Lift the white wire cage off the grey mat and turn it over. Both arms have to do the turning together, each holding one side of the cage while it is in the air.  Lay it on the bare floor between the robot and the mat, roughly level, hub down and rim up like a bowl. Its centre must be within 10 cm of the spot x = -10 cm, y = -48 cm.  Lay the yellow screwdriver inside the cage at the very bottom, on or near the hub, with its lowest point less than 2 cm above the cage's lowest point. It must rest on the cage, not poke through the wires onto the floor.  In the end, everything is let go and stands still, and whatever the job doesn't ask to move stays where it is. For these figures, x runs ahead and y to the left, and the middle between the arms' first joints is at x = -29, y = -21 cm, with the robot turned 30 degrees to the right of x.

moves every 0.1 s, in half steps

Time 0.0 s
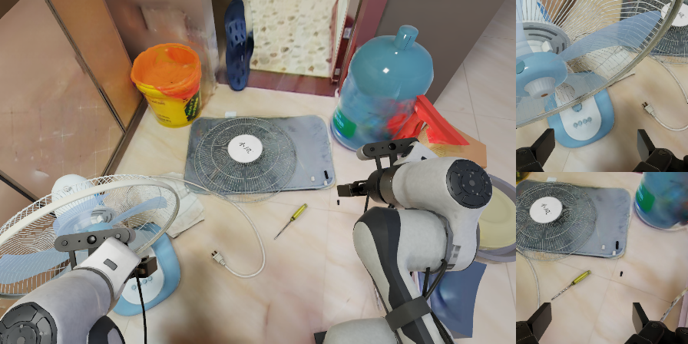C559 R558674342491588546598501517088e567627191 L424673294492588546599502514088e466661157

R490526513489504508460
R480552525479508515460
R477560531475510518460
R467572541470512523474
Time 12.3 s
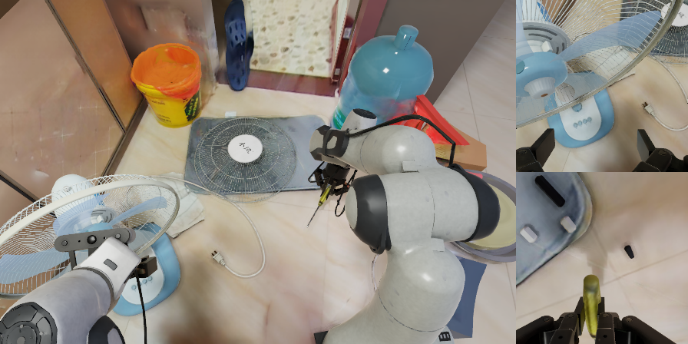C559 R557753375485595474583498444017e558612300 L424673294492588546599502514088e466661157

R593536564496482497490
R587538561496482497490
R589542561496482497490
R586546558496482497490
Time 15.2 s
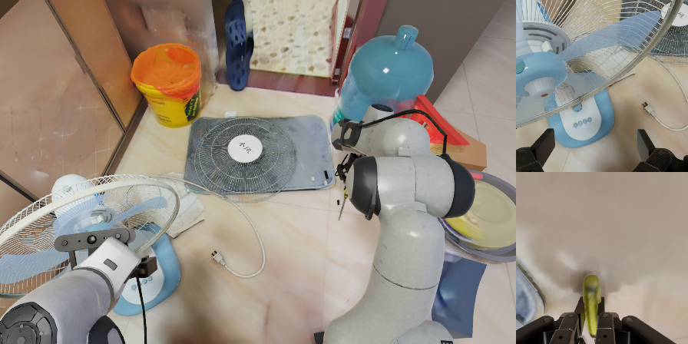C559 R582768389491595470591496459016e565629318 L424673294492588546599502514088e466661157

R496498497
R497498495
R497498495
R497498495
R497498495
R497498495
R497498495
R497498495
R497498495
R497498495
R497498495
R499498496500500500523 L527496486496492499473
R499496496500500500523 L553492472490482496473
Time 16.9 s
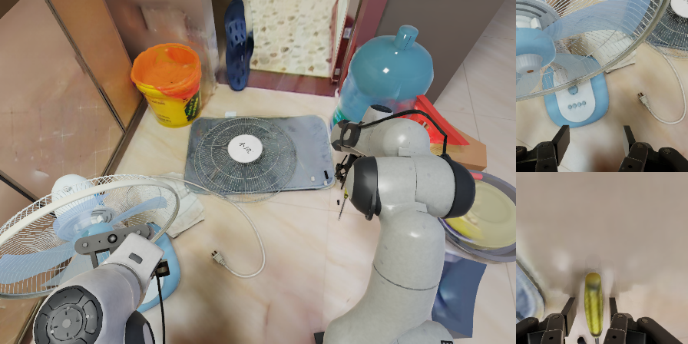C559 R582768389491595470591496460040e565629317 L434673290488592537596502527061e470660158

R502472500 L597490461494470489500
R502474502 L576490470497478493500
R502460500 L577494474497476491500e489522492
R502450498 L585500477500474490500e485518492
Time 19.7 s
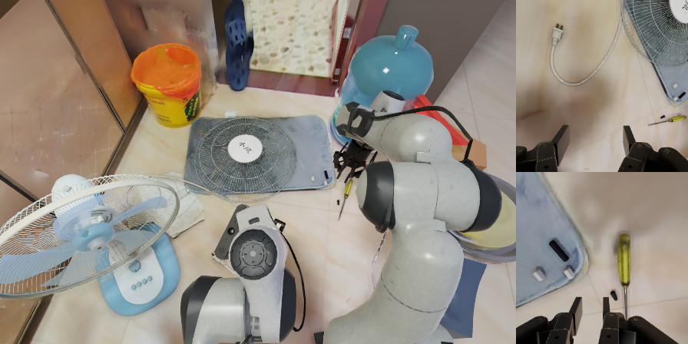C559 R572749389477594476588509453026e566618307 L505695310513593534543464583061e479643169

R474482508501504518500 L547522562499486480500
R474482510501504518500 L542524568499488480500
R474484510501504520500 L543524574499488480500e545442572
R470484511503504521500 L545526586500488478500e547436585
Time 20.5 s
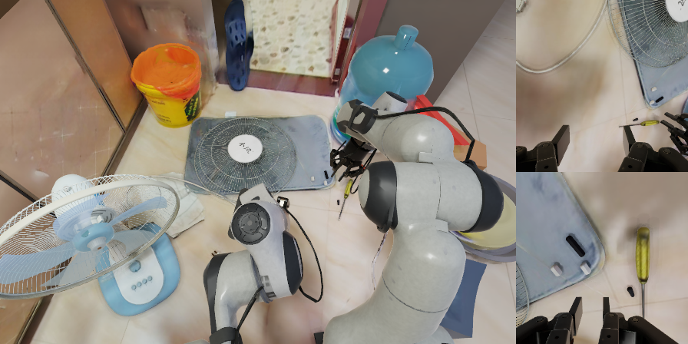C559 R566748391469592478585516450026e566618307 L513704329524590537527457586061e490629187

R475492514501504518500 L524520577499500482500
R475494516501504518500 L521520582499502482500
R473496518501504518500 L520518588499502482500
R470498520503504519500 L518520598499502480500
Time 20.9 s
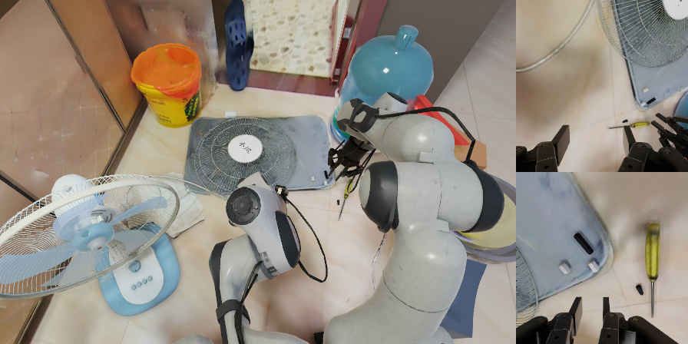C559 R564748391465591479583519448026e567618307 L514709340529588536523457587061e494622201

R477498519501504516500 L515514580499502484500
R476502520501504516500 L511514585499504482500
R476502524501504516500 L506512588499506482500
R473504526501506516500 L502516598499506482500
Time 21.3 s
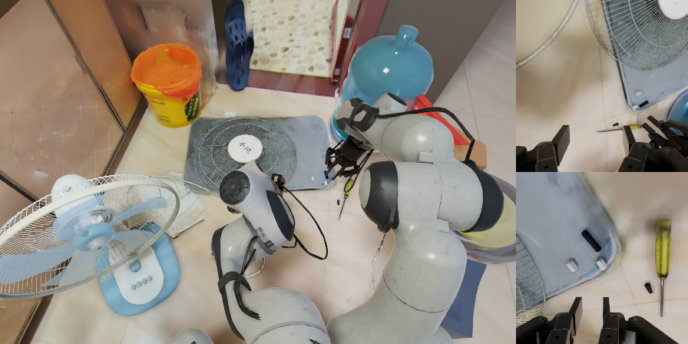C559 R561748392462590480582522446026e567618307 L514713351534587535521457588061e494615216

R478506525502504514500 L505510580501506484500
R477506529502506514500 L500508585501508482500
R476506533502506512500 L498508587501508482500
R474508536504508513500 L491512596499508484500
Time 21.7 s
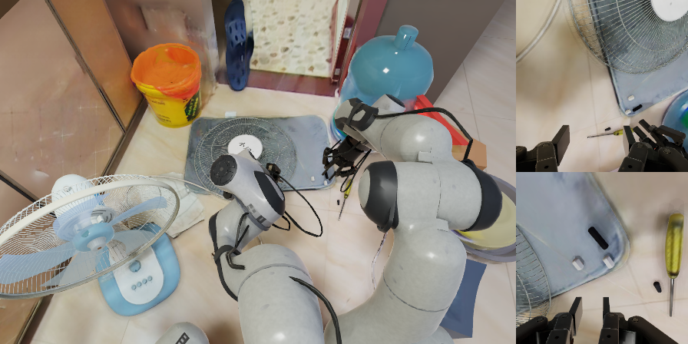C559 R558748392460589480580524445026e567619308 L512717361539586532521458588061e491611232

R478506535504508511500 L493506580500508486500
R478508537502508511500 L487502583500508486500
R477508539503508509500 L483502580500512488500
R475508541503510509500 L476508585498514489500
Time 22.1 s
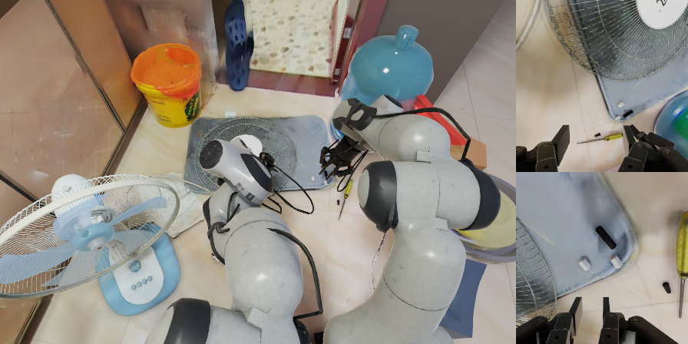C559 R555749393458589481579525444026e566619308 L508720373545584530521458588061e488610247

R479508541503510509500 L481506568497512491500
R479508543503510507500 L472508570497512493500
R477508545503510507500 L464512571496514497500
R474508546503510505500 L457522580496514499500
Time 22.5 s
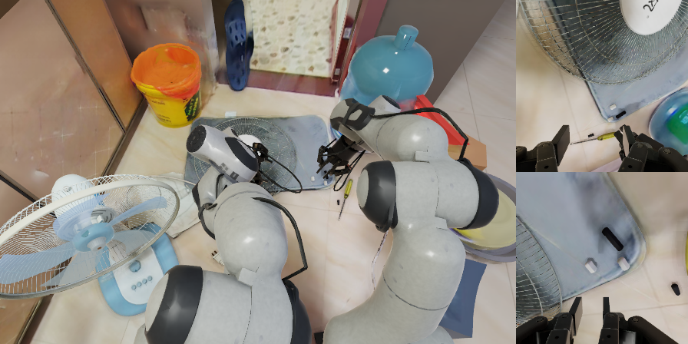C559 R553749395458589483578526442026e566619308 L504720382551582526522458588061e487612259

R477508545501510504500 L461524569495512503500
R476508547501510504500 L450534569495512507500
R476508549501510504500 L446538570494514509500
R473508552504510503500 L441542578494518509500
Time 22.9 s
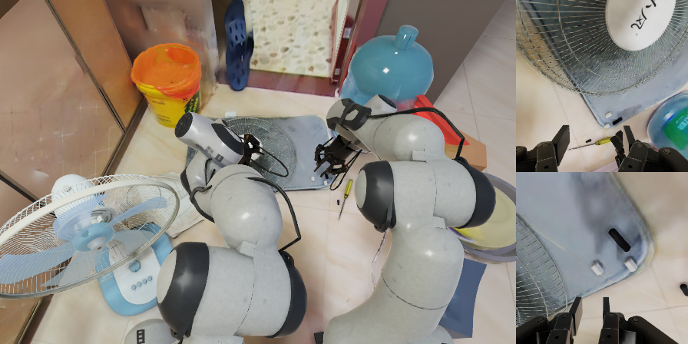C559 R551749397458590484576525440026e565620309 L497722390554582521525460588061e487617269

R478508549503508505500 L449536565496514510500
R476508549504508503500 L443538564494516511500
R478508551502508502500 L439538563494516511500
R477508555502510500500 L433538566494520511500
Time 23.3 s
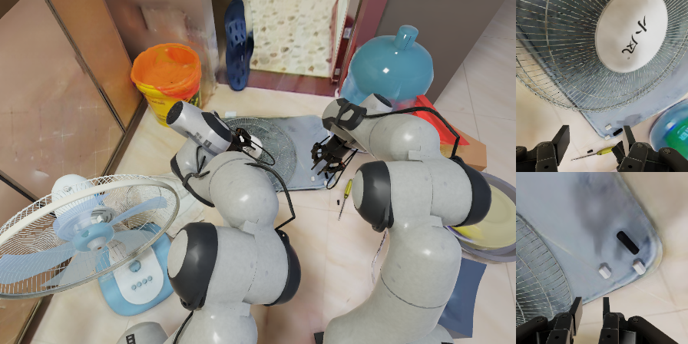C559 R549750399459590486575524439026e564620309 L490725398554583517530462587061e487624280

R480508549502508502500 L440534555494516511500
R481510552502508500500 L433536552494518513500
R483510552502508498500 L427538549492518515500
R483510554503508496500 L421538552492520515500
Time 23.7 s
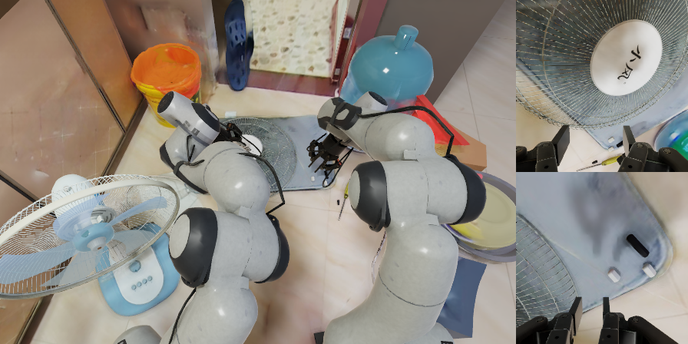C559 R546750402461591488574523437026e563621310 L481729405552584513536465586061e484632290

R486510548502506498500 L434532542494518513500
R488510549503506496500 L428536541493518515500
R492512551503506496500 L425540538493520515500
R493512554503506494500 L416540541493520517500
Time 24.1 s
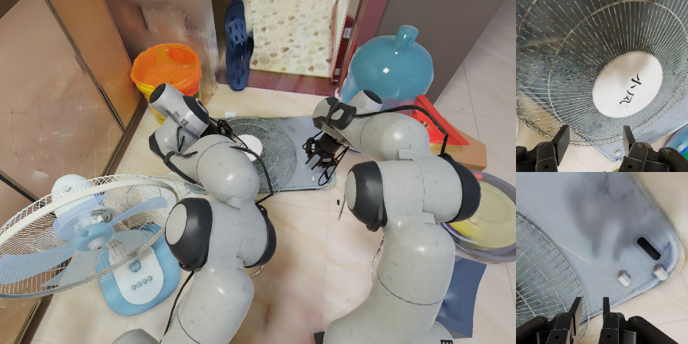C559 R544750405462592490573523435026e561622311 L471732411549587508542468585061e479638297

R496512548501504494500 L432534533493518515500
R498512550501504492500 L424536532493518517500
R500512551502504490500 L421540528495518517500
R501512555502504488500 L412542530495520519500
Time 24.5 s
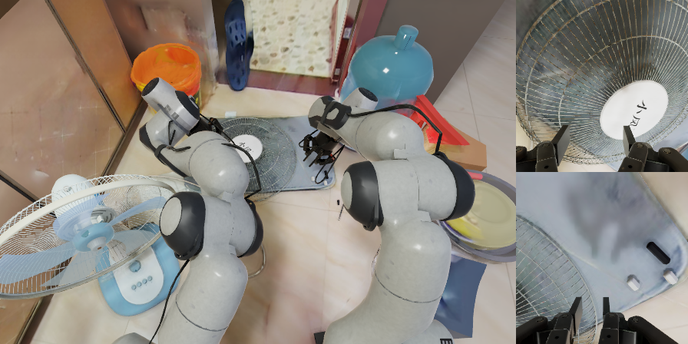C559 R542750409464593492572522434026e560623312 L460736415545589505548471583061e473645304

R503512547502502490500 L429536523495518515500
R504512549502502490500 L424536520495518517500
R506514552502502490500 L418540517495518519500
R507514556502504488500 L408542517496518522500
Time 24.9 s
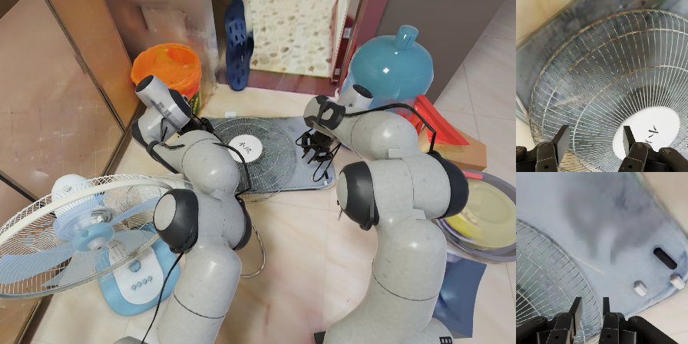C559 R542750412468594494572520433026e558624313 L450741418540592502553475581061e468651308

R506514550502502490500 L425534512495516517500
R506514552502502488500 L421536510497516518500
R507514554502502488500 L416540507497516520500
R507514556502504486500 L410542506498516522500
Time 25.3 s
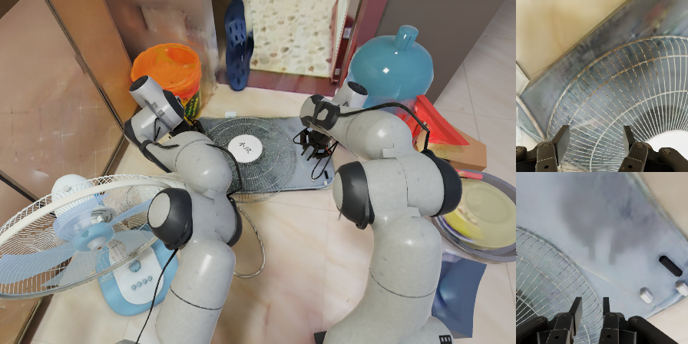C559 R541750416471596495571518432026e557625314 L439745419535594501558478578061e463656311

R508514552502502488500 L420536505499514520500
R508514550502502490500 L424534506499512520500e485550516
R509514546502502490500 L432530507501512520500e492546513
R511514544502502490500 L438528506501512520500
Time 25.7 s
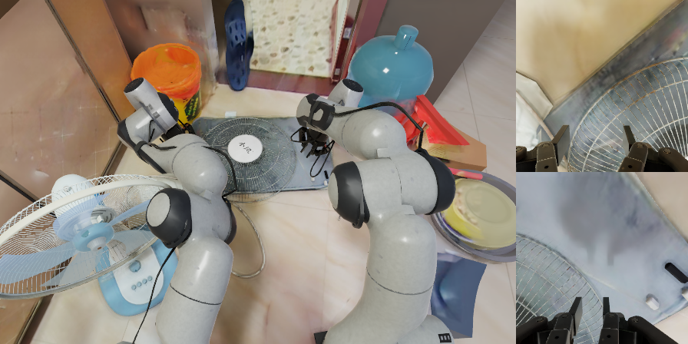C559 R541751419475597497571516432026e555627316 L429750419528596499562482576061e461660313

R511512542501502492500 L452526506501510516500
R510512540501502492500 L460522510502508512500
R510512538501500492500 L464518510504508511500
R508512536501500492500 L466516511505508509500
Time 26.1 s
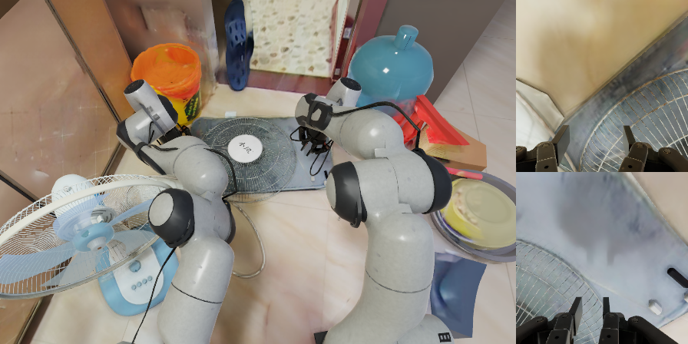C559 R541751421476597497571516431026e555628316 L425752419524597499565485575061e460662313

R509512534501500494500 L466514511505506509500
R509512534501500494500 L466514509503506509500
R509512532501500494500 L466514509503506509500
R509512532501500494500 L470512509503506509500
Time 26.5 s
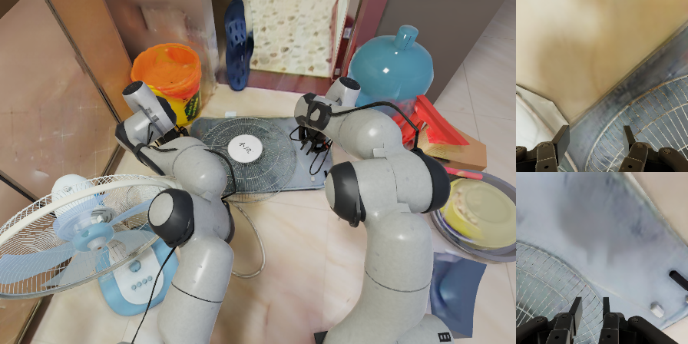C559 R541751422477597498571515431026e555628317 L422753419522597499565486574061e460663313

R509512530501500494500 L476510510503506509500
R508512528 L482508509503506507500
R508512526 L484506510503504507500
R508510526 L484506510503504507500e503524505
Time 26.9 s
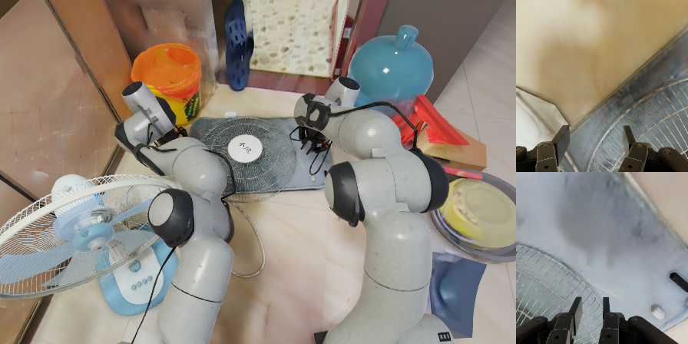C559 R542752423478598498571515431026e554629317 L421754419522598500566486574061e460664314

R506508523 L484506510501504506500e503524505
R503504521 L489506506501504506500
R500498514 L498508502
R499494506 L504504499
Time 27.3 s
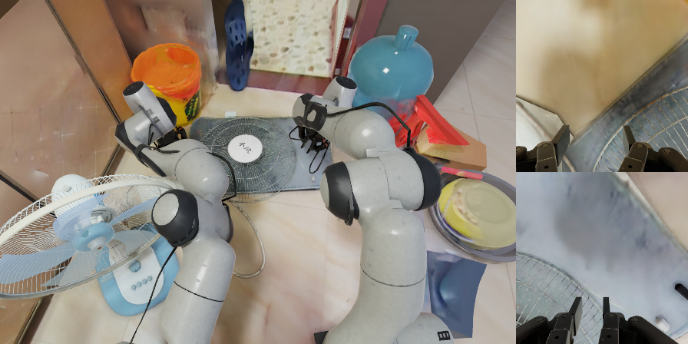C559 R542753426480598499571514431026e553632319 L419755420518598500568487573061e460666314

R500492498 L505498497
R501492494 L501494496
R501494492 L499492496
R501496492 L498494498
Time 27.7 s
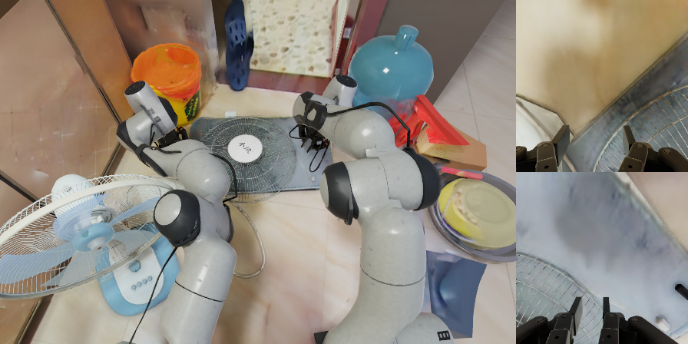C559 R542753427480598499571514431026e553632320 L420755420518598500568488572061e460667314

R499496494 L500496498
R499496494
R499496494
R499496494
R499496494
R499496494
R499496494
R499496494 L504498499
R499496494 L504498499
R501498496 L504498499
R500498498 L504498499
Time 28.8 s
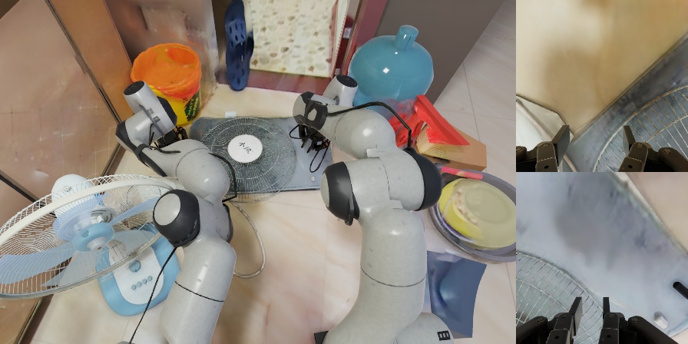C559 R543752426480598498571514431026e553632319 L420755420519598500568487572061e460667314

hold
hold
hold
hold
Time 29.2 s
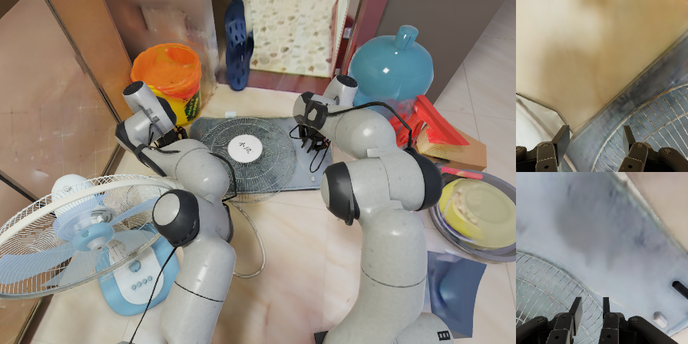C559 R543752426480598498571514431026e553631319 L420754420520598500567487573061e460666314

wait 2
R500508502 L498506500
R499514504 L498512500
R501520504 L498518500
R501524506 L498522500
R502528511 L496526501
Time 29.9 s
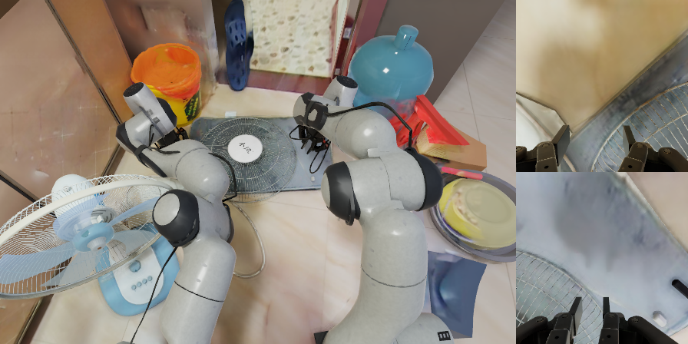C559 R542753425479598497571513431026e553631319 L421756419521598499567486573061e460667314

R502528512 L493522503
R503530517 L493524505501500504500
R503534521 L491526505
R502536523502498498500 L491528505503498505500
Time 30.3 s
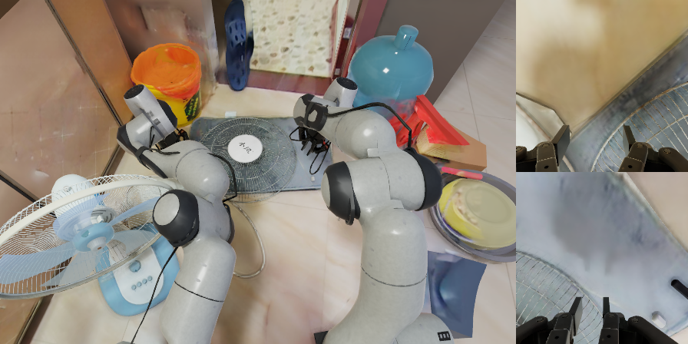C559 R543755424479598497571513431026e554632319 L421757419522598499567486573061e460667314

R502538525 L491532507
R500538526 L491534507
R499536528 L492532509
R497536530506498499500 L494532509e508534503
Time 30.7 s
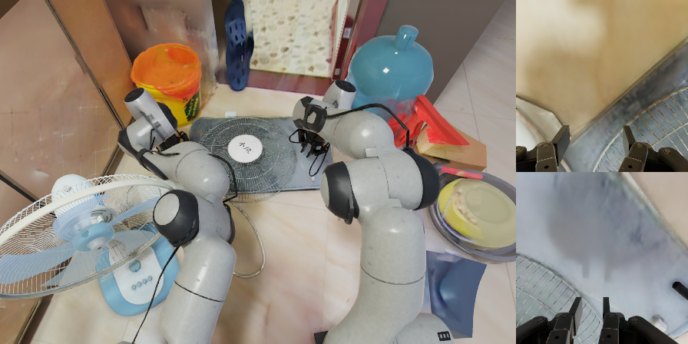C559 R542757423479598496571512431026e553633320 L421760418522597500566485574061e461668314

R497536530506498499500 L496532510501502506500e508534503
R497534530 L495532507501502506500
R496534528 L495532505501502508500
R496534528 L497530508501502508500
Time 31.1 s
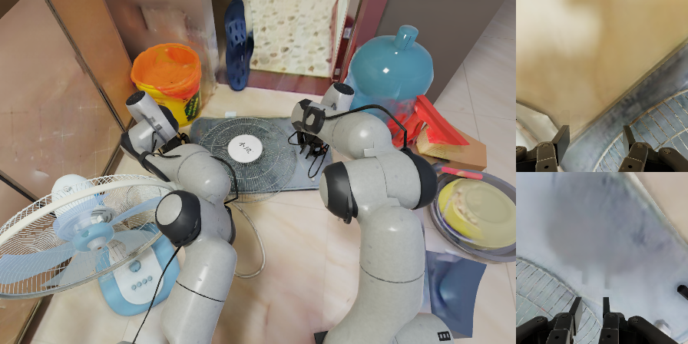C559 R542760424480598496571512431026e553634321 L423763418523597500565485574061e461669314

R496534528 L494528509501502508500
R496534528 L494528509501502508500
R496532528 L490528511503502509500
R497532528 L490528511503502509500
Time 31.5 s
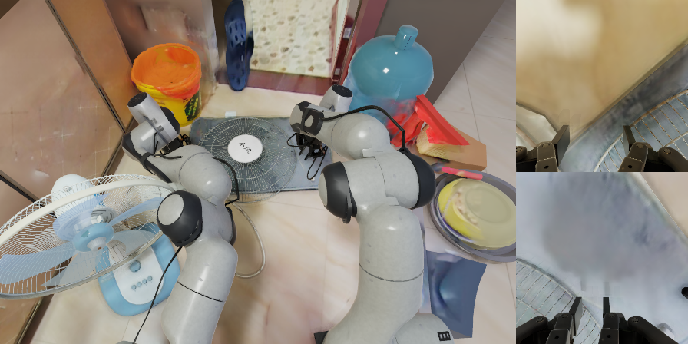C559 R541762423480598496571512431026e553635322 L423764418523597500565485574061e462670314

R497532530 L490530511503502509500
R499532530 L490530511503502509500
R499532530 L490530511503502509500
R499532530 L490530511503502509500
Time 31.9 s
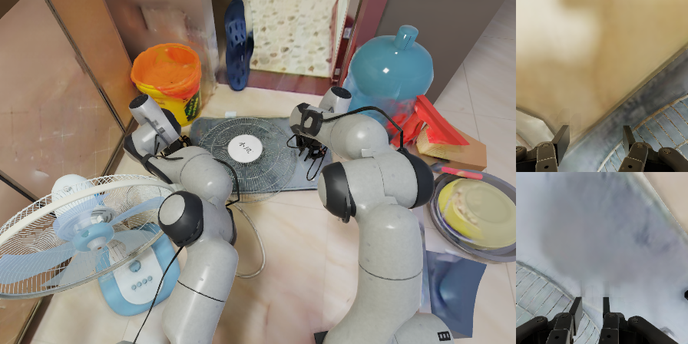C559 R541764423480598496571512431026e553636322 L423766418522597500565485574061e462671314

R499532530 L490530511501502506500
R499532528 L490530511501502506500
R499532528 L492530511501502506500
R497532528 L492530513503502507500
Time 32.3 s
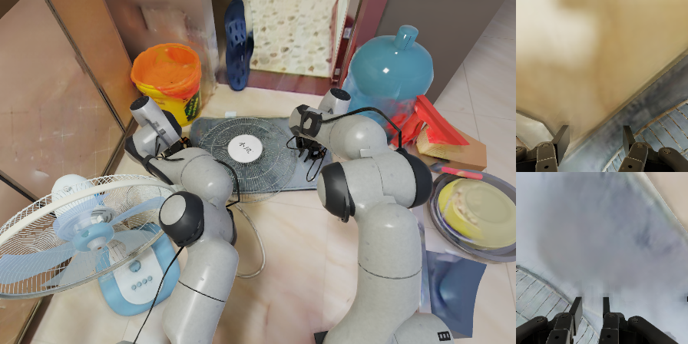C559 R541766423480598496571512431026e553637323 L423768418522598499565486574061e462672314

R497532530 L492530515503502507500
R497532530 L492530515503502507500
R500500500500500500500 L500500500500500500500
R500500500
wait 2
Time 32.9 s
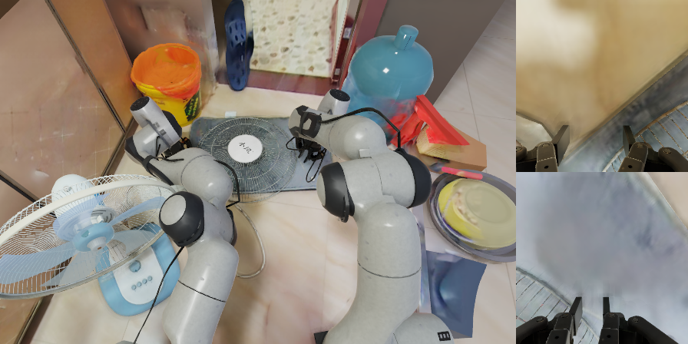C559 R541767423480598496571512431026e553638323 L423768418522597500565485574061e462672314

hold
hold
hold
L496504497
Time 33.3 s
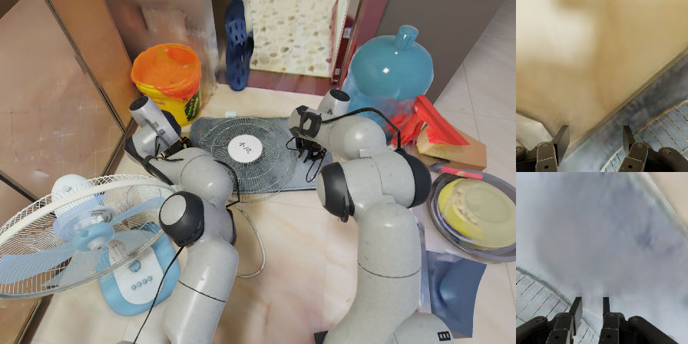C559 R541767423480598496571512431026e553638323 L423768418523597500565485575061e462672314

L498506500
L498506500
L498506500
L498506500
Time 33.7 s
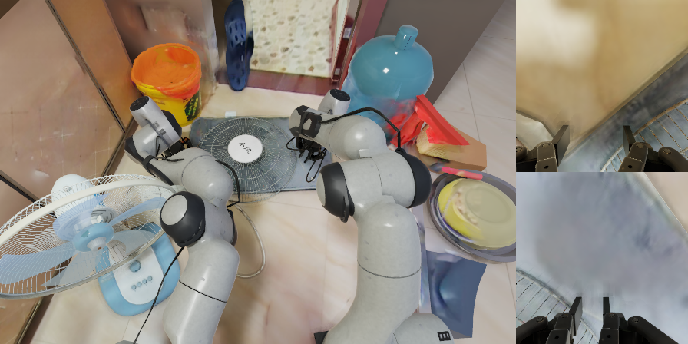C559 R541767423481598496571511431026e553638323 L423768418523597500565485575061e462672314

L498504500
R496500499
hold
hold
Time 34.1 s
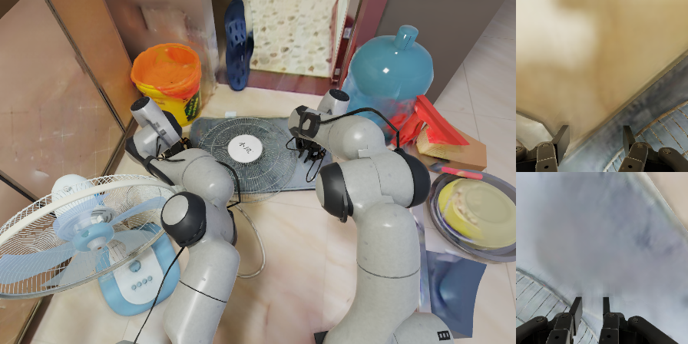C559 R541767423481598496572511431026e552638323 L423769417522598499565486574061e462673314

R500504514504500503500 L494506509502502502500
R499510528506498503500 L492514515503502507500
R501514529506496503500 L492518515503502507500
R501518529506496503500 L493522515503502507500
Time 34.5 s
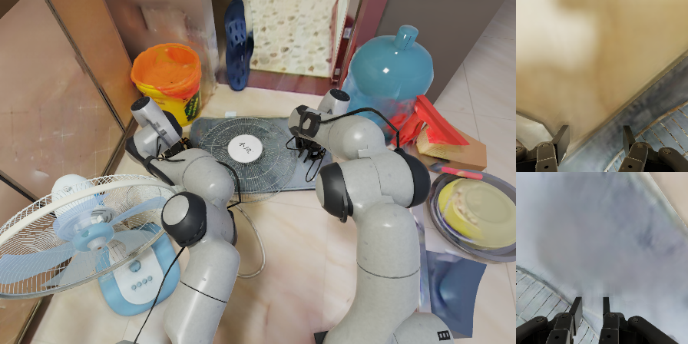C559 R541766424480598496572512431026e552638323 L423769417521598499566486574061e463673314

R498520526 L497522516
R494520525 L501522516
R490520525 L505522517
R486518526 L510522516
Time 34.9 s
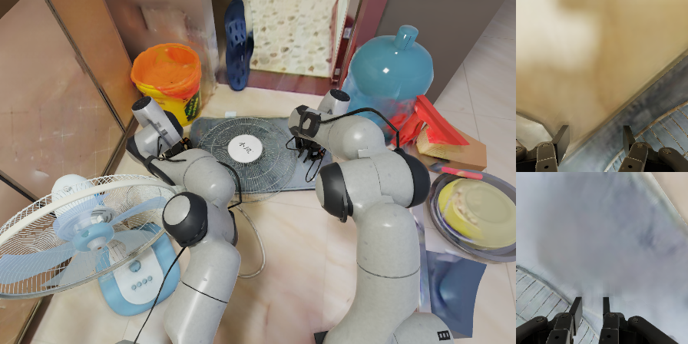C559 R541767423480598496572512432026e552638323 L423769418521598499566487574061e463673314

R482518525 L516520515
R477518527 L518520515
R473518526 L524520514
R468516525 L528518513
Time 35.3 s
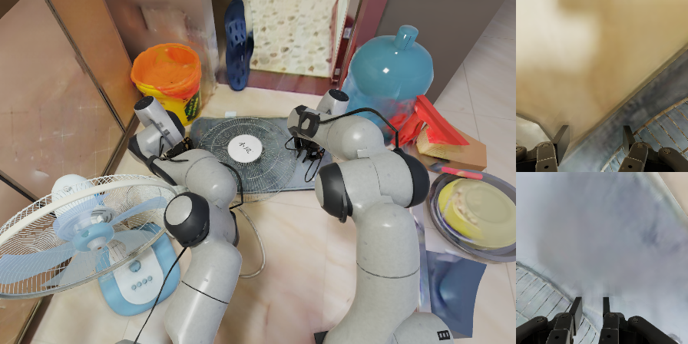C559 R540767423480598496572512432026e552638323 L424769418520598500567487573061e464674314

R457514525 L540516513
R446510524 L551512512
R435506524 L563506512
R423500522 L575500510
